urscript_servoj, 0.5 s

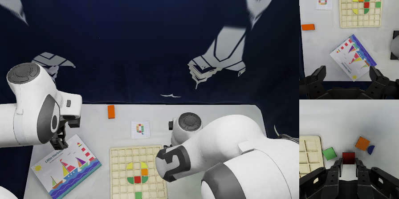R joints 13 -3 1 -171 0 169 -30, 306 -156 45, 0 0 -100, -2 -100 0, 24. L joints 1 -41 0 -154 -1 112 46, 321 231 298, -3 -1 -100, -100 1 3, 85. Camera -9 -18 1103, 48 -3 -88, -6 -100 0
servoj([0.2302, -0.0447, 0.0097, -2.9830, -0.0014, 2.9409, -0.5309]) # right
rq_move(184) # right
servoj([0.0132, -0.7109, -0.0048, -2.6936, -0.0104, 1.9491, 0.8051]) # left
rq_move(0) # left

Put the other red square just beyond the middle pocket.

servoj([0.3962, -0.0299, 0.2072, -2.9099, 0.0181, 2.8837, -0.2069]) # right
rq_move(219) # right
